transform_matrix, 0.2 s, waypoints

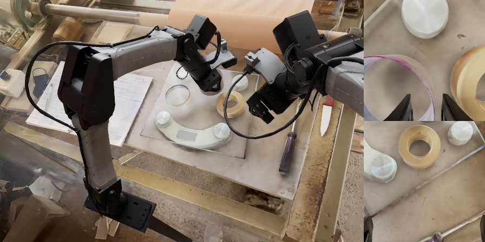R 339 -12 167, 23 45 -86, 90 -44 1, 98. L 425 161 65, 24 -23 -94, -67 -74 1, 27. Camera -34 -70 695, 41 38 -83, 36 -90 -23
right matrix: 0.372 0.899 0.232 0.339 0.780 -0.438 0.447 -0.012 0.503 0.014 -0.864 0.167; gripper: 0.098
left matrix: 0.702 -0.671 0.237 0.425 -0.630 -0.741 -0.231 0.161 0.331 0.013 -0.943 0.065; gripper: 0.027

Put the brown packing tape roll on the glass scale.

left matrix: 0.698 -0.670 0.251 0.417 -0.627 -0.742 -0.238 0.164 0.346 0.008 -0.938 0.129
